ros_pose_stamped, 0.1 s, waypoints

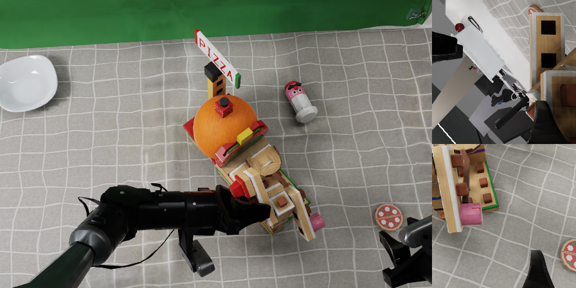R 241 -249 171, 66 24 -71, 34 -94 0, 44. L 303 -40 140, 5 -94 -33, 61 29 -74, 31. Camera 94 41 929, 38 -3 -92, -7 -100 0
right_pose: {position: {x: 0.2408, y: -0.2486, z: 0.1706}, orientation: {x: -0.911, y: -0.159, z: -0.376, w: 0.068}}
right_gripper: {position: 0.0437}
left_pose: {position: {x: 0.3031, y: -0.0401, z: 0.1396}, orientation: {x: 0.249, y: 0.775, z: -0.542, w: 0.208}}
left_gripper: {position: 0.0310}

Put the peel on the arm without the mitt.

right_pose: {position: {x: 0.2408, y: -0.2487, z: 0.1708}, orientation: {x: -0.911, y: -0.156, z: -0.374, w: 0.068}}
right_gripper: {position: 0.0444}
left_pose: {position: {x: 0.3032, y: -0.0397, z: 0.1392}, orientation: {x: 0.250, y: 0.776, z: -0.541, w: 0.208}}
left_gripper: {position: 0.0498}
